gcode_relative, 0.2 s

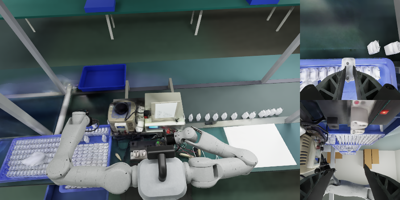R 226 28 265, 0 93 -38, -100 0 0, 55. L 454 479 186, 40 1 -92, 0 -100 -1, 14. Camera -143 47 1303, 57 -2 -82, -6 -100 -2

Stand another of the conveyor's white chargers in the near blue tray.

T1 G91 G1 X0.0 Y0.0 Z0.0 A0.0 B0.0 C0.0 S55.1
T2 G91 G1 X-43.2 Y20.6 Z-2.1 A0.0 B-0.5 C-0.6 S0.0
